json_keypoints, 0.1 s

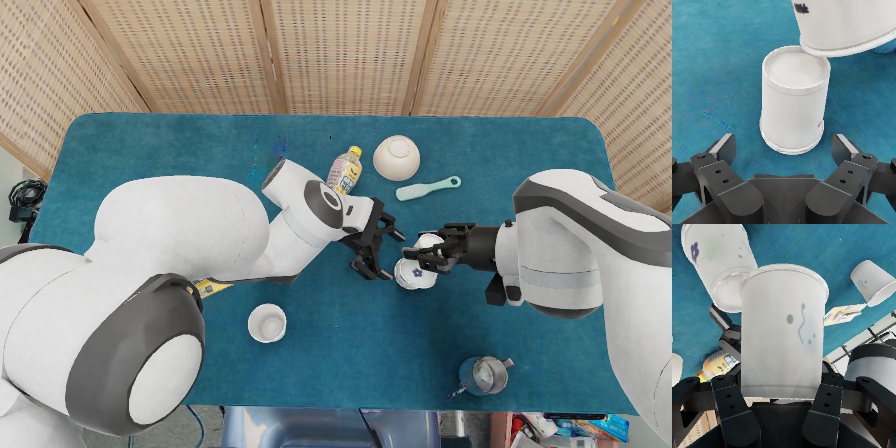R 471 -156 174, 25 76 -60, -71 56 43, 50. L 490 -129 39, -24 -73 -64, -95 31 0, 85. Camera 214 -22 867, 39 3 -92, 4 -100 -1
{"right": {"points": [441.8, -247.6, 245.5, 496.1, -175.9, 158.6, 446.2, -136.3, 188.7]}, "left": {"points": [518.9, -41.2, 115.7, 440.3, -113.1, 39.5, 539.9, -145.3, 39.0]}}

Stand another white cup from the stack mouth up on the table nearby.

{"right": {"points": [442.5, -248.0, 244.5, 489.6, -178.8, 151.6, 454.7, -134.3, 193.9]}, "left": {"points": [518.2, -9.2, 149.4, 439.9, -80.6, 72.5, 539.8, -112.6, 72.0]}}
